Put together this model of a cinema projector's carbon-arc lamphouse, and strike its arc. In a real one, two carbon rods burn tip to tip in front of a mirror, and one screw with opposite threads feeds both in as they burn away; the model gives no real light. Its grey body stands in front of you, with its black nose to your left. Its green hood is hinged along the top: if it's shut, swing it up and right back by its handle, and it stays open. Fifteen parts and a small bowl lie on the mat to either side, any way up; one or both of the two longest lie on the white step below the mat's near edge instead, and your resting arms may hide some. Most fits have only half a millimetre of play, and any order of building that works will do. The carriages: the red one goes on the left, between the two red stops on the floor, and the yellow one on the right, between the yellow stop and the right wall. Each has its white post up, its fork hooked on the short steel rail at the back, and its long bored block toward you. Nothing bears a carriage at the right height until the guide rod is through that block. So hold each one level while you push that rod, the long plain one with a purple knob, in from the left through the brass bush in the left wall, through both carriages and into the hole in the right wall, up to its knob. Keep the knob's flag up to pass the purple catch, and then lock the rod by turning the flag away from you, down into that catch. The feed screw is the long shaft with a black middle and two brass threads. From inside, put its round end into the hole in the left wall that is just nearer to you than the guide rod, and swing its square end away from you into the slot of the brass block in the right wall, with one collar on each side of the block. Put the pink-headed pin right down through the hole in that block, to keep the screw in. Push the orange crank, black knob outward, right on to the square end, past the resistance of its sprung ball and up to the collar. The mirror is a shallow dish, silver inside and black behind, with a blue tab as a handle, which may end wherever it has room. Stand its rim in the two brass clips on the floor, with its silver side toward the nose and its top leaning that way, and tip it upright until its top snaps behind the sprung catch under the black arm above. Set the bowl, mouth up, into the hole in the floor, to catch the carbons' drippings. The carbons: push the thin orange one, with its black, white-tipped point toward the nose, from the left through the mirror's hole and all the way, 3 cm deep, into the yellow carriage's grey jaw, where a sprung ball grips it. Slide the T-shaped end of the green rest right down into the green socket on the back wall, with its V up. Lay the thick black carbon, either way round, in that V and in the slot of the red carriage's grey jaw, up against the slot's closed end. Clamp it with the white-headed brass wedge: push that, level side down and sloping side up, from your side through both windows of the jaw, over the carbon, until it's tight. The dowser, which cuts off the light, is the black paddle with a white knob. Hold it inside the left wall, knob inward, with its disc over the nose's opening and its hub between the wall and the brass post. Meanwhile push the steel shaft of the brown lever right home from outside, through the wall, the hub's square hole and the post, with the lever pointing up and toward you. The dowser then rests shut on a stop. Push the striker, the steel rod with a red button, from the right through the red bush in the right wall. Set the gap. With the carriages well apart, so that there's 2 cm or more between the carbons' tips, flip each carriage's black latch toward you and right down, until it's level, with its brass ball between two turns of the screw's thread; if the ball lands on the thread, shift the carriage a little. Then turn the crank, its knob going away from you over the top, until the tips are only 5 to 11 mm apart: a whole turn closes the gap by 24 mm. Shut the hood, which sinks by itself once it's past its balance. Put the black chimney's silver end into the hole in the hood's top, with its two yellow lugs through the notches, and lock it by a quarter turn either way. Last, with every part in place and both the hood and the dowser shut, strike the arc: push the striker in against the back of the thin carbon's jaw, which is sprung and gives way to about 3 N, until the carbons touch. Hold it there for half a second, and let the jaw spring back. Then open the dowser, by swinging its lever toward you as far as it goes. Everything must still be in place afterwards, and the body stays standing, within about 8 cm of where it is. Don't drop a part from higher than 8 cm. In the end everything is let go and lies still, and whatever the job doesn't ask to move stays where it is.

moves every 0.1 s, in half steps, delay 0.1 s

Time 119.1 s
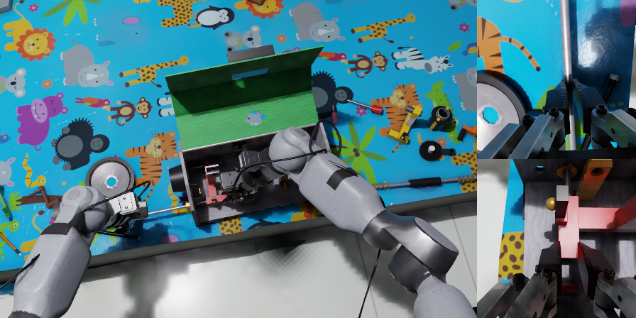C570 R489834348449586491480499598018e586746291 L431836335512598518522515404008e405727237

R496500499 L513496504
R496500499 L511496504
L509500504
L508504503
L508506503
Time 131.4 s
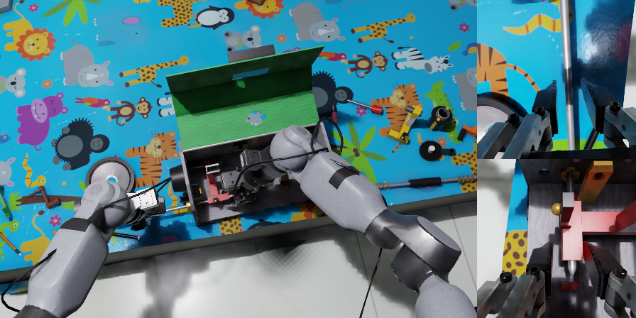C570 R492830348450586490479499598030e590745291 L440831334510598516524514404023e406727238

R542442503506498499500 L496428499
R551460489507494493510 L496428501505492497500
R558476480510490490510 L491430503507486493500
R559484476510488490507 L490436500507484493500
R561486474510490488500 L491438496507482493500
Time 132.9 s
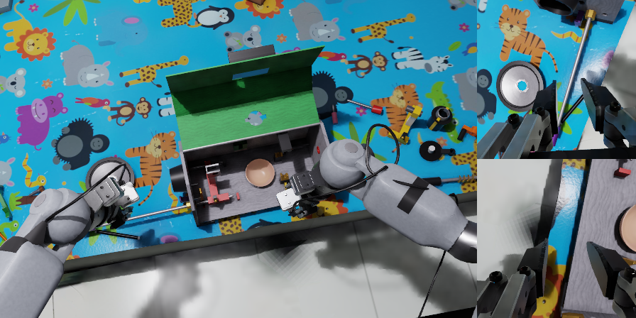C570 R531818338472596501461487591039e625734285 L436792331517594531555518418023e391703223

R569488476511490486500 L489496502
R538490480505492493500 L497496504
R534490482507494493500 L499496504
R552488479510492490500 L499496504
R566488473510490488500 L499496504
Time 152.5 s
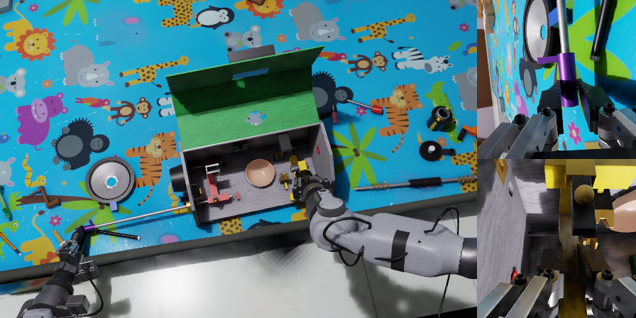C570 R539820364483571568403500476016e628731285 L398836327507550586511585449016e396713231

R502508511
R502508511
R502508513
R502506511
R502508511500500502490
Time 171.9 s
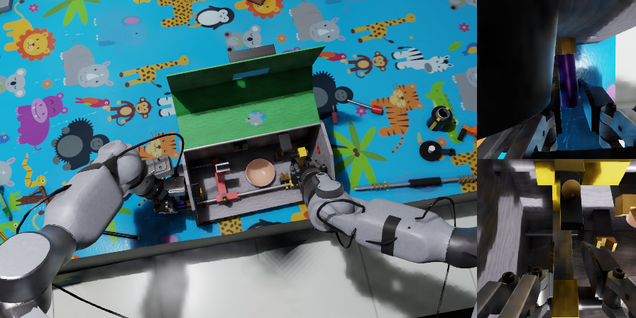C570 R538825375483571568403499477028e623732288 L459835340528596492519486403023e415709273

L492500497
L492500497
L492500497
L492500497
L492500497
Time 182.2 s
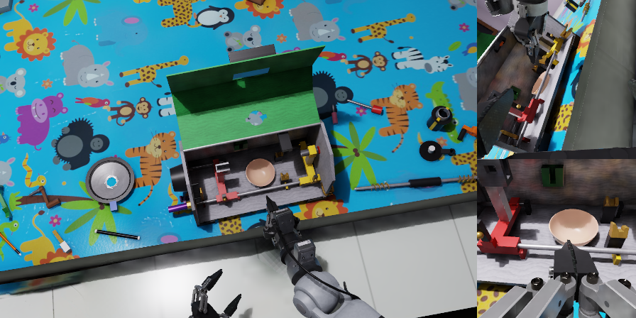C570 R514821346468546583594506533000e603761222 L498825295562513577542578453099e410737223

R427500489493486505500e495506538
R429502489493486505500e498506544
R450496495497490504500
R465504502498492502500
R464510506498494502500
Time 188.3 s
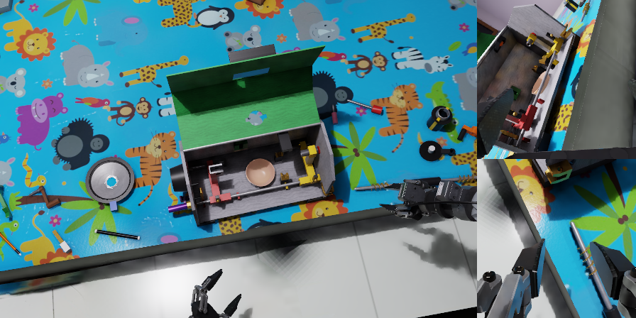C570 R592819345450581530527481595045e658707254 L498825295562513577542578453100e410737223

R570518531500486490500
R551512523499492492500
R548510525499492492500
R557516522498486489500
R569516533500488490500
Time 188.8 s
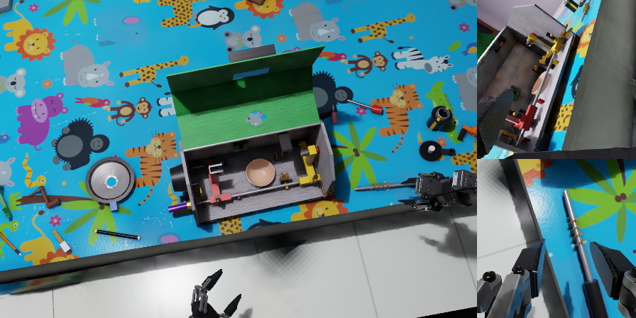C570 R605822350453585524515481597045e656710257 L498825295562513577542578453100e410737223

R548510525501494494500
R549512521499492492500
R557518520498486489500
R566514530500488490500e474530532
R549510523499494492500
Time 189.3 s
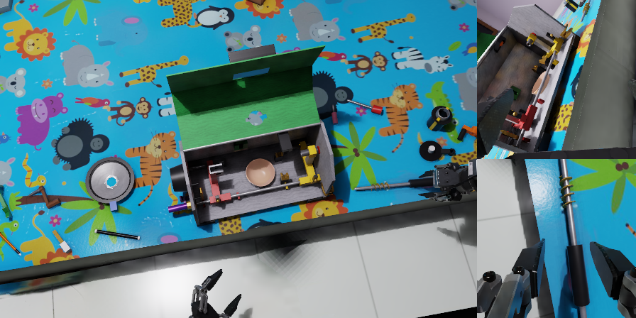C570 R619826355457589518501480598045e652715264 L498825295562513577542578453100e410737223

R537508521499496494500
R535508518499492494500
R534508516501494496500
R528506513501496496500
R523506506
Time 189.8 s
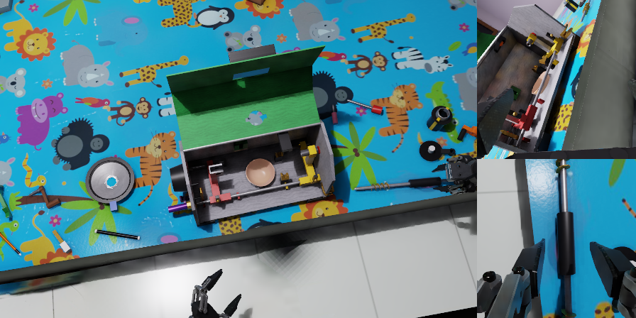C570 R630828360461591515494481598045e647719270 L498825295562513577542578453100e410737223

R517504507498496498500
R515506505
R513504508500498498500
R515504505501498496500
R513504504499498496500
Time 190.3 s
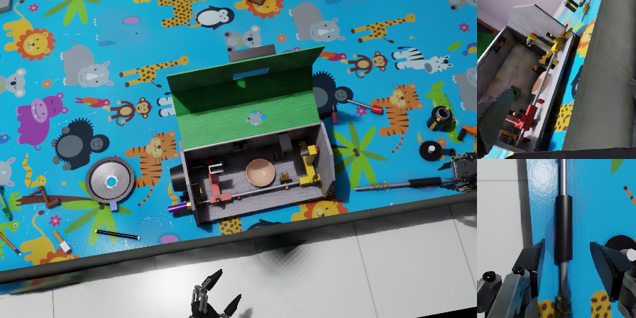C570 R633829361463592514491481598045e645720273 L498825295562513577542578453100e410737223

R506504503
hold
hold
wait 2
R491522503
R485540505
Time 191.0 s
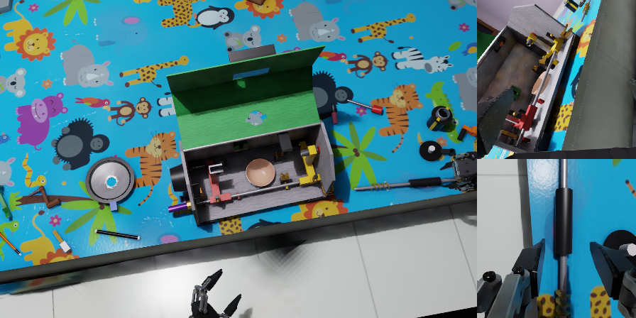C570 R634830362464592514490482598045e643721275 L498825295562513577542578453100e410737223

R483538503
R491528503
R495524503
R491524503
R493516503
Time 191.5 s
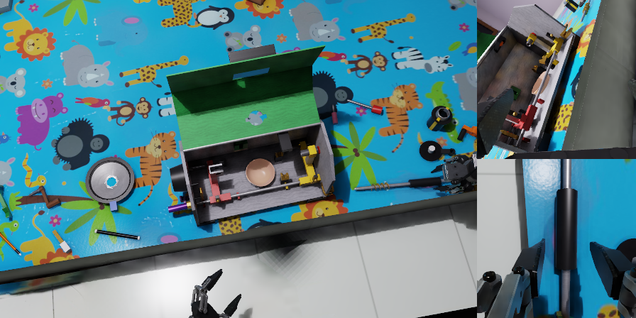C570 R631838363464592513489482598045e639724278 L498825295562513577542578453100e410737223

R497512504
R497512504
R495514503
R495514503
R495512503
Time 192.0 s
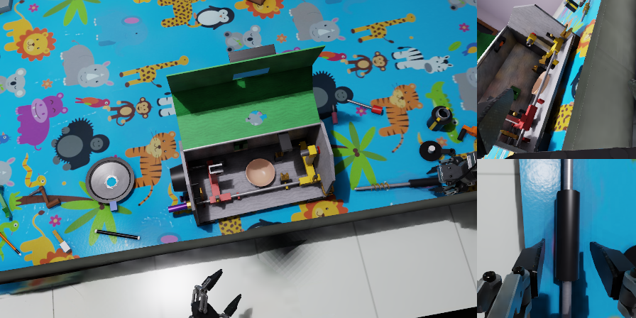C570 R629842363464592513489482598045e636726281 L498825295562513577542578453100e410737223

R498508502
R500504502
hold
hold
hold
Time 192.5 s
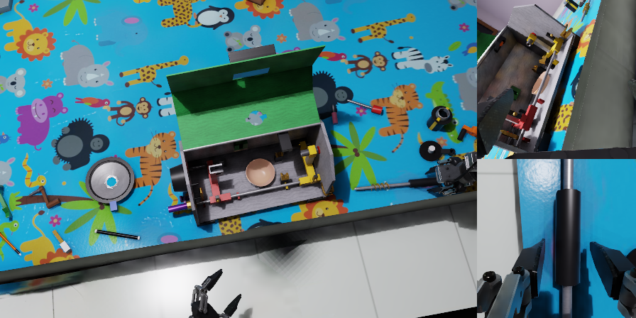C570 R629843364464592513490482598045e634727282 L498825295562513577542578453100e410737223

R500500500500500502460
R500500500500500502460
R500500500500500500467
R500500500500500500478
R500500500500500500478
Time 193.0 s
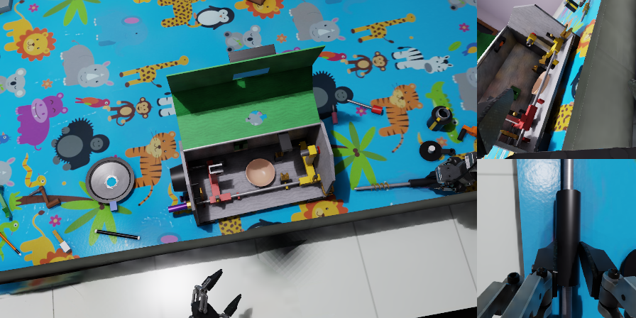C570 R629843364463592513489482598023e634727282 L498825295562513577542578453100e410737223

R502500500500500500478
hold
hold
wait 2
R500470498
R498440498
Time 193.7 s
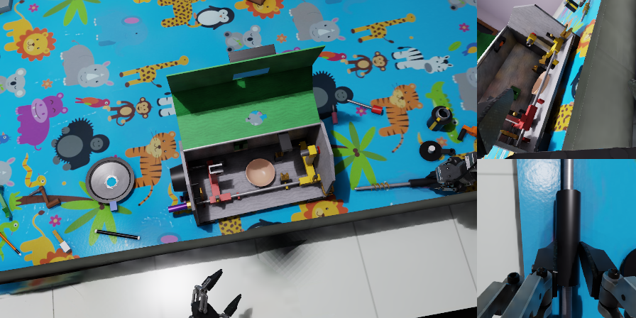C570 R629842364463592513489482598023e635726281 L498825295562513577542578453100e410737223

R484446477504500501490
R461468455506498501490
R458490448
R456496450504496501490
R456496448506500501490
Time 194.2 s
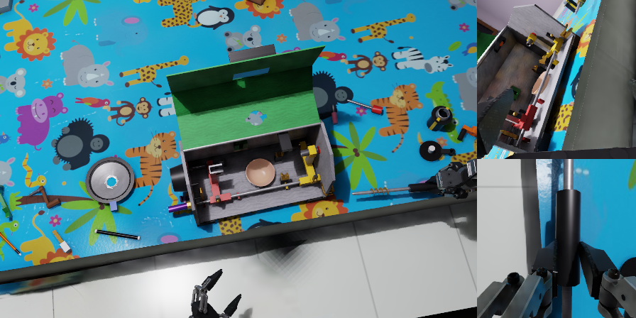C570 R623833356463591517490478597023e648719267 L498825295562513577542578453100e410737223

R451500432504498501490
R460502450
R455500457504498503490
R448498460506500501490
R436500448506498501490
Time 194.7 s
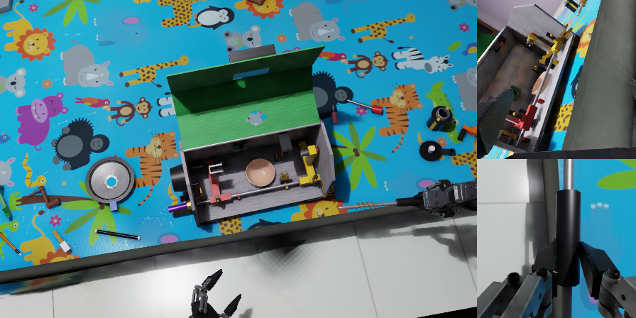C570 R614833345464591521491474596023e655713258 L498825295562513577542578453100e410737223

R448500462
R447500468502498502490
R439498479504500501490
R425498475506498501490
R443500480
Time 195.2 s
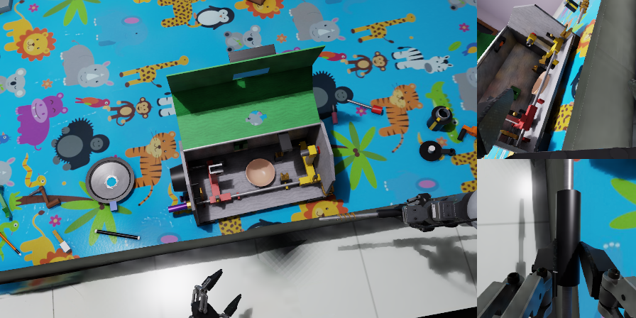C570 R599833339463589526490469594023e657712254 L498825295562513577542578453100e410737223

R443500480502498502490e496516487
R436500485504500501490
R420498482506500503490
R442496484
R444498484504498501490
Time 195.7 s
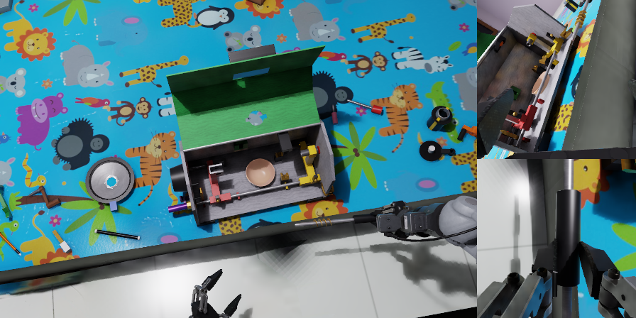C570 R584833334461588528490466593023e655716252 L498825295562513577542578453100e410737223

R437500487506500499490
R419498477506500503490
R442498482
R444498486504498503490
R437500489
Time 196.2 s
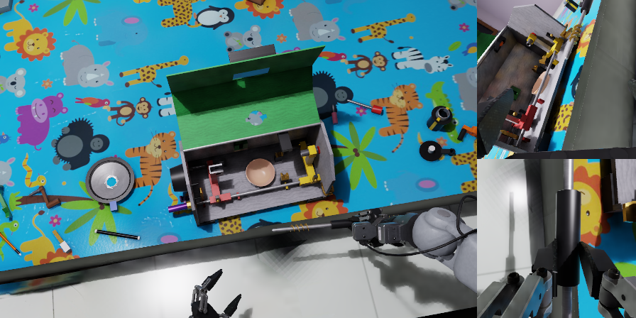C570 R570833332462587533490461592023e652721252 L498825295562513577542578453100e410737223

R422498484506500503490
R443496490
R444496496504500501490
R436500505504500499490
R417496508506498503490
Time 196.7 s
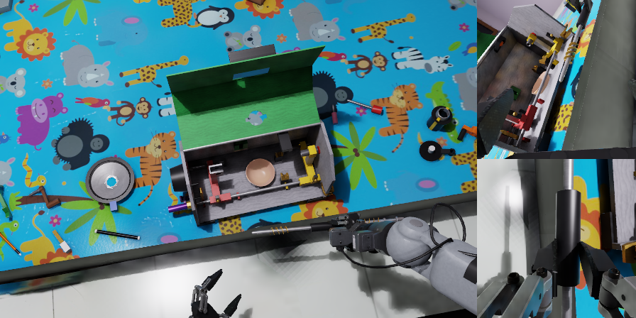C570 R554833331462585536490457590023e647729252 L498825295562513577542578453100e410737223

R444496506
R452498516504500501490e469536503
R446500529506500501490e458544507
R431498533508502503490
R457500527
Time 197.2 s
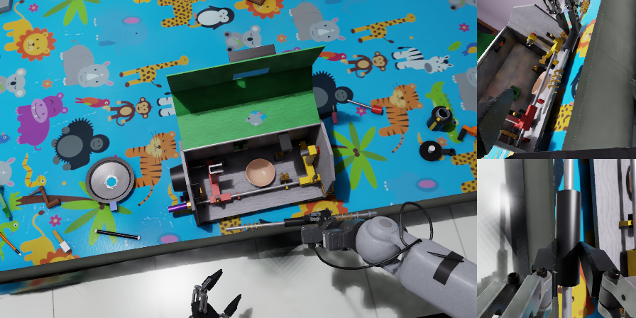C570 R540833334461583539490454588023e639738254 L498825295562513577542578453100e410737223

R464500520
R470502523504500499490
R468500523
R475500516
R483500515
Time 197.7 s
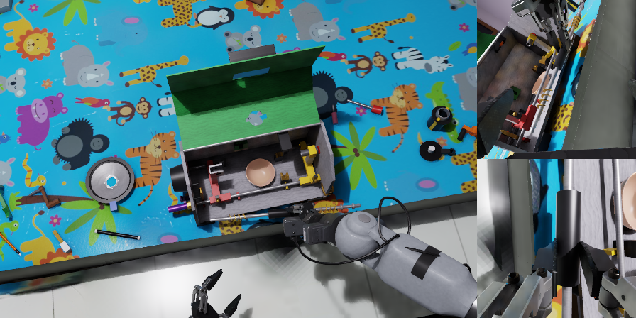C570 R530834340461582542490451587023e631745258 L498825295562513577542578453100e410737223

R486500512502500500490e483516495
R488500510e483516491
R487500506
R489500506502502500490
R488500508
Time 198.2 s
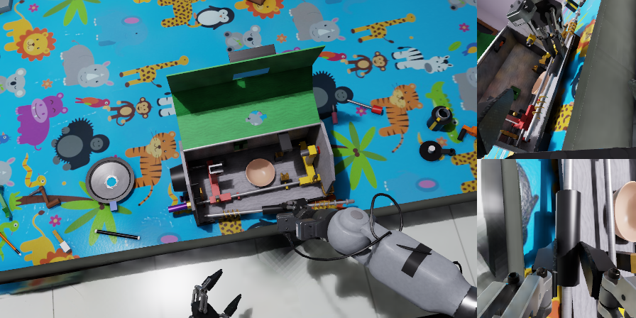C570 R527834342461581543490450586023e627747258 L498825295562513577542578453100e410737223

R491500506
R497500506
hold
hold
hold
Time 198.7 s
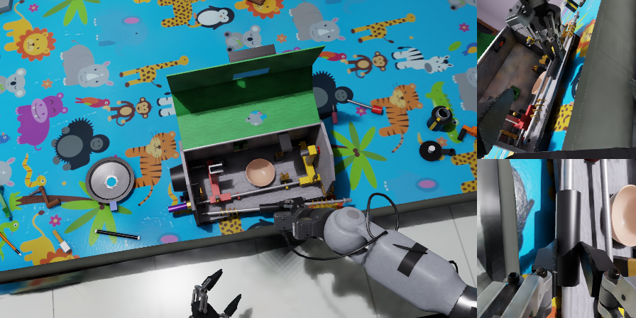C570 R526834343461581543491449586023e626748259 L498825295562513577542578453100e410737223

hold
R495496503500498502490
R489494504
R489496504
R487498502500498502490
R490500500
R489500502
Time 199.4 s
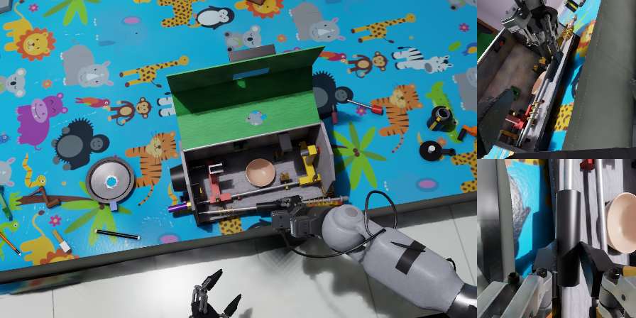C570 R523833344459581543490449586023e625749259 L498825295562513577542578453100e410737223

R490500500e487512494
R490500500e487512492
R490500500500498500490
R488498500
R491498505500496500490
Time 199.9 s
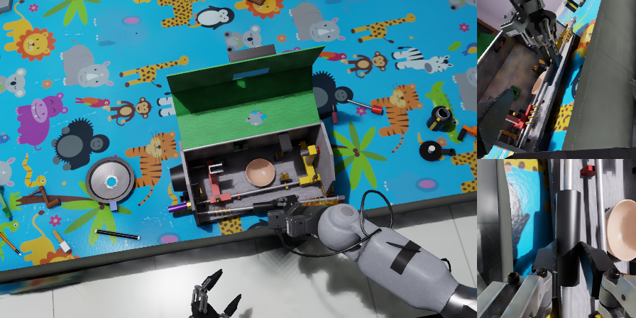C570 R521833344459581542488449586023e622750259 L498825295562513577542578453100e410737223

R491498506500494502490
R492498509502494502490e492504501
R494498509500494502490e492504501
R494498509500496502490
R496498509500494500490
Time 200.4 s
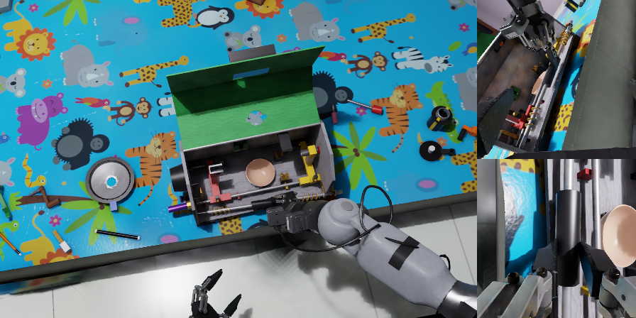C570 R520834346457581540485449585023e621750260 L498825295562513577542578453100e410737223

R496498509
R496498511500494500490
R494498511500494502490
R496498511500494502490
R496498509500494500490
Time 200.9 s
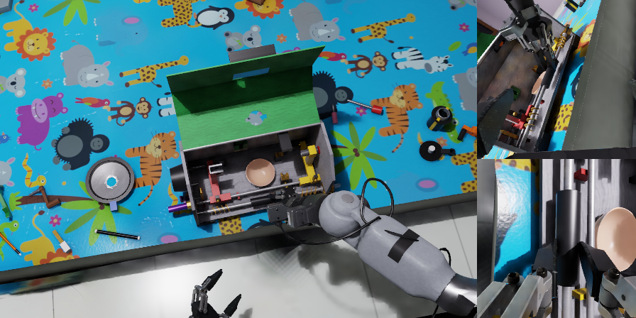C570 R519834348455581538481450584023e621750263 L498825295562513577542578453100e410737223

R496498509500494500490
R500500500500500500490
R500500500500500500490
hold
hold
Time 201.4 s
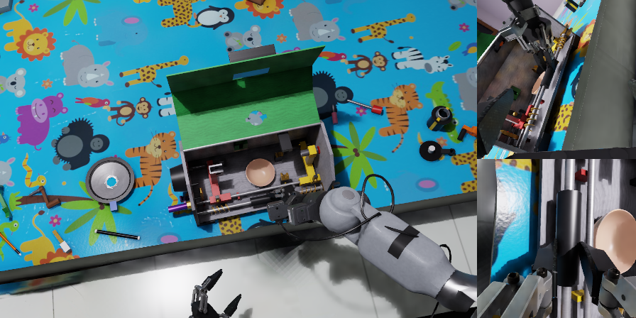C570 R519834349454581536479451584023e620749264 L498825295562513577542578453100e410737223

hold
hold
R500500500500500500514
R500500500500500500509
R500500502500500500507
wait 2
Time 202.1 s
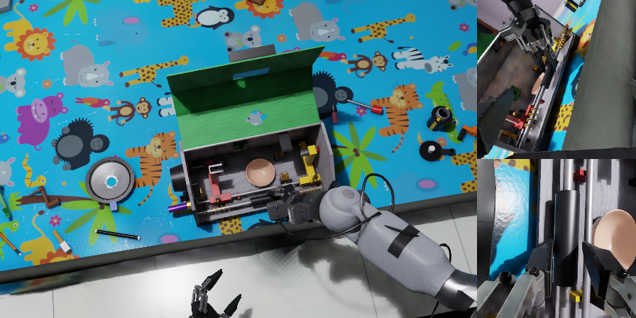C570 R519833349454581536479450584031e621749264 L498825295562513577542578453100e410737223

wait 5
R512476488
R526452478
R535438474504498499500
R532434471507494497500
R537426464514486490507
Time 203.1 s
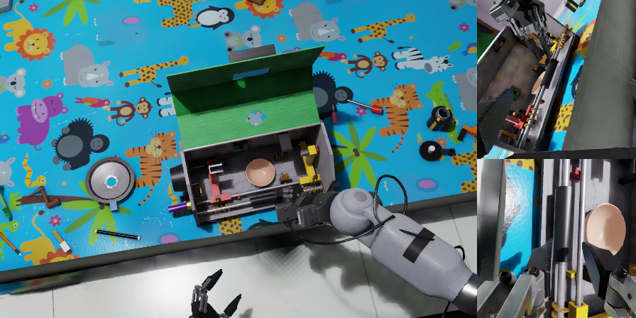C570 R525823344455581537476449583031e630743262 L498825295562513577542578453100e410737223

R543416465523482484507
R549436464522480481505
R551460464519480483500
R547478474515486486500
R551490477512488488500
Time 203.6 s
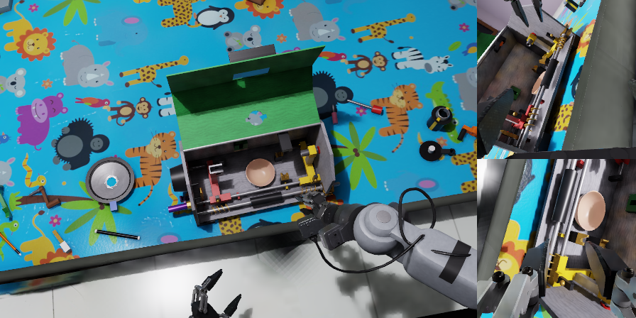C570 R538810339461580545458441569037e643731259 L498825295562513577542578453100e410737223

R561496478515486486500
R571502478515486484500
R566508483515484482500
R568512492516484480500e528456481
R556512496511488484500
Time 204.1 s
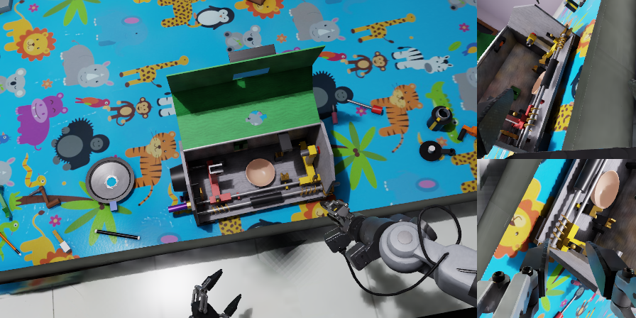C570 R556810336466578553439439551037e653719255 L498825295562513577542578453100e410737223

R542520518511488484500
R535528543513486482500
R536532547513488484500
R533530553513490484500
R533534555511488482500
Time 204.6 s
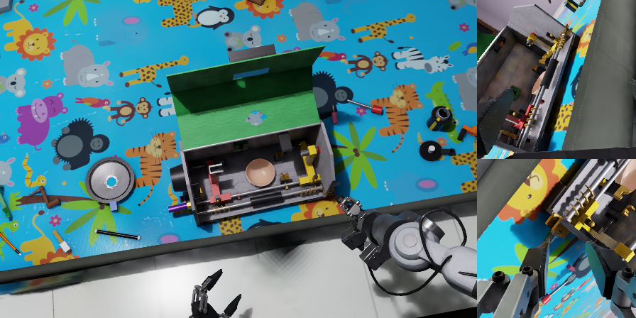C570 R565816344471576558425444536037e653718255 L498825295562513577542578453100e410737223

R531534556511488482500
R534534559512490480500
R533536557512490480500
R533534557511488482500
R530534560512488480500
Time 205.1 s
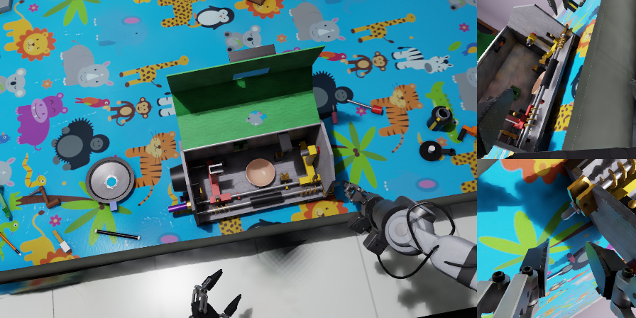C570 R572825358477574563413455521037e648724260 L498825295562513577542578453100e410737223

R527532566514488478500
R520528558511490482500
R510520561509490481500
R494512568510490479500
R485508573510490479500
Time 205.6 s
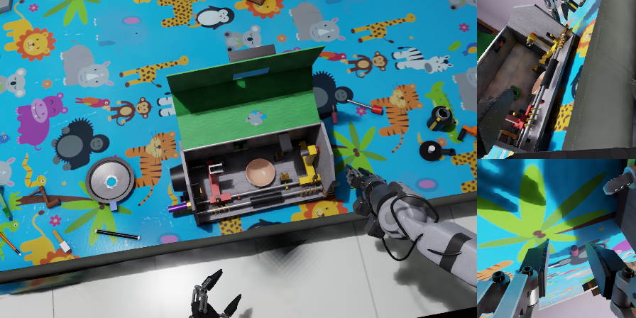C570 R575831374484571569405471507037e641730267 L498825295562513577542578453100e410737223

R487508571510490477500
R491508572510490477500
R490508565507492481500
R497506542504496487500e468516519
R498504534506496489500e473514514
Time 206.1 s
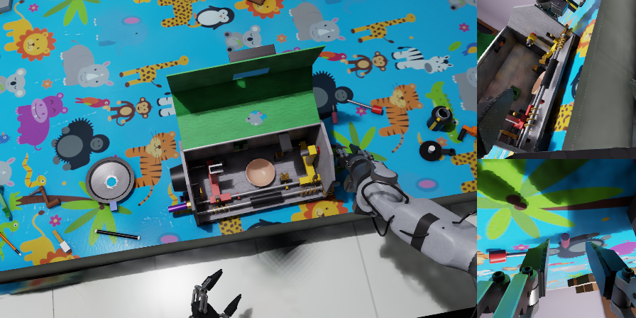C570 R571832389489568572401487498037e631735276 L498825295562513577542578453100e410737223

R498506534506496491500
R496506534504496491500
R497502530503496492500
R498502522503498494500
R501502516501498494500
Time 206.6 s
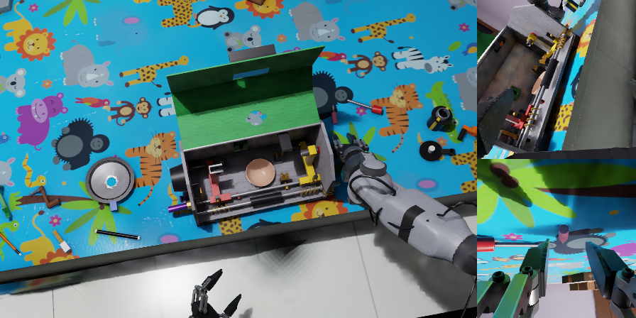C570 R570834396492566575400495494037e625737280 L498825295562513577542578453100e410737223

R497502516501498494500
R497500518503498494500
R497500516503498494500
R500500514
R501500508
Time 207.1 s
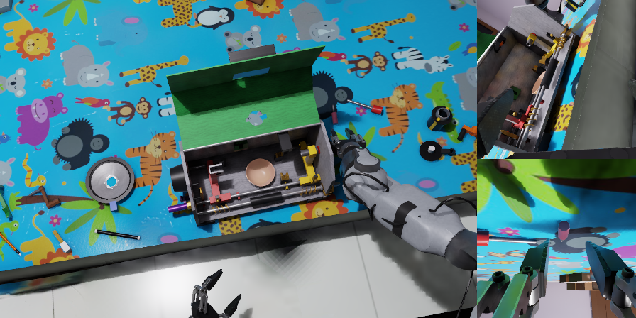C570 R569834400493565575400500492037e622738282 L498825295562513577542578453100e410737223

hold
hold
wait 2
R498514520
R498526534500498500500
R503522531
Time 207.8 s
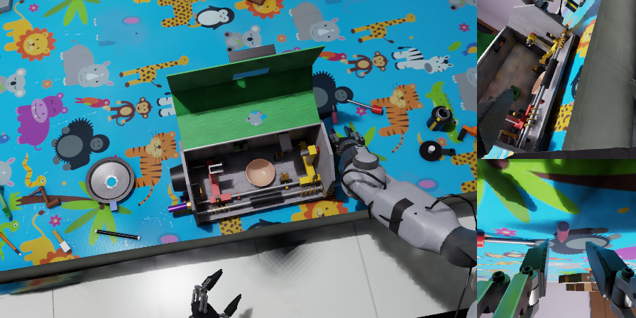C570 R567837403492565575400499490037e618739284 L498825295562513577542578453100e410737223

R509518528
R506516525
R502514523
R505508515
R506508513
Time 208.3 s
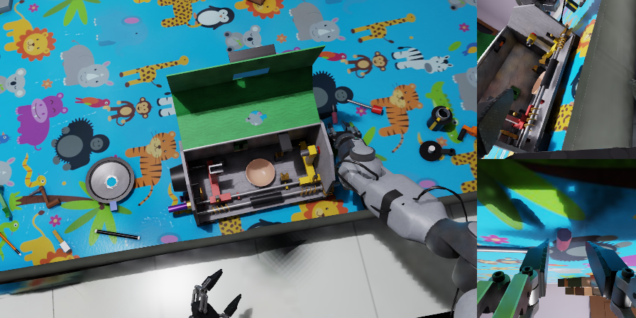C570 R568841409493565575400500491037e612740288 L498825295562513577542578453100e410737223

R502508513
R500508512
R502508513
R502508514
R502504511
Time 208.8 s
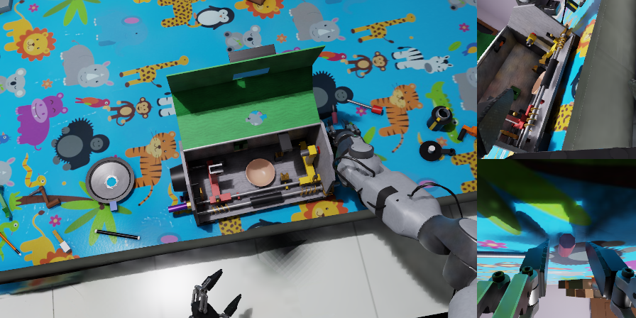C570 R568844411493565575400500491037e608741289 L498825295562513577542578453100e410737223

R503500507
R503498505
hold
hold
hold
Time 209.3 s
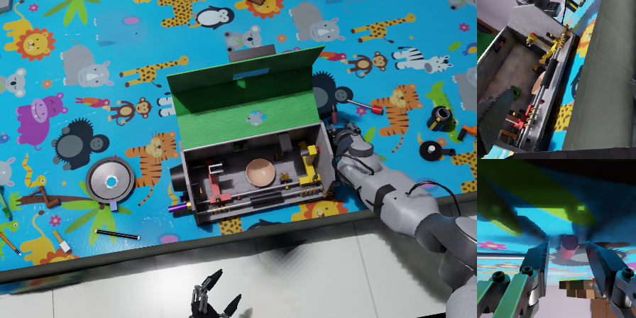C570 R569844412493565575400500491037e607741290 L498825295562513577542578453100e410737223

R500500500500500500463
R500500500500500500463
R500500500500500500475
R500500500500500500488
R500500500500500500488
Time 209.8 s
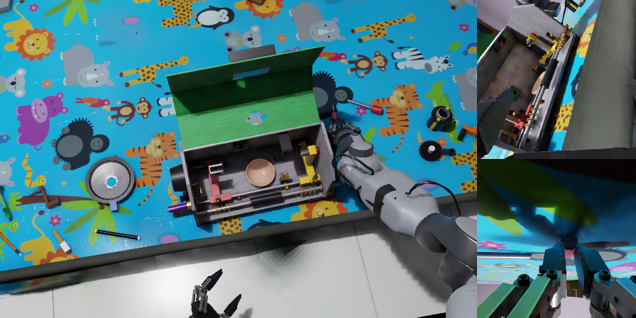C570 R568844412493565575400500491013e608740290 L498825295562513577542578453100e410737223

R500500500500500500488
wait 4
R500470500
R500442500
R498436487490508508490
R492444474481514515490
R489454470478518519490
R494466466476520520490
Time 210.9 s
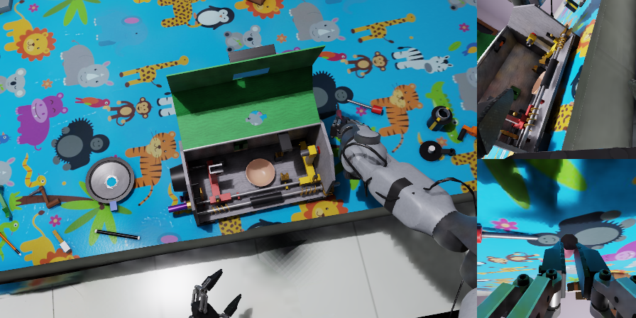C570 R569832408495574568400492501013e616737289 L498825295562513577542578453100e410737223

R496474463476520520490
R500476464476520520490
R500476464474520520490
R502474464474522520490
R504474466476522520490
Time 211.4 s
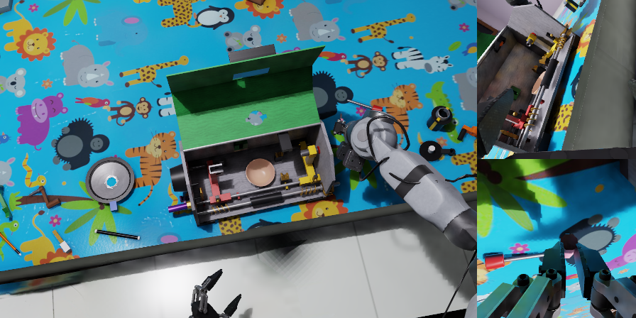C570 R569827399492586551405478522013e619736287 L498825295562513577542578453100e410737223

R504476466476520520490
R504478464475520518490
R504476464475522518490
R502474466476522520490
R504474468476520520490
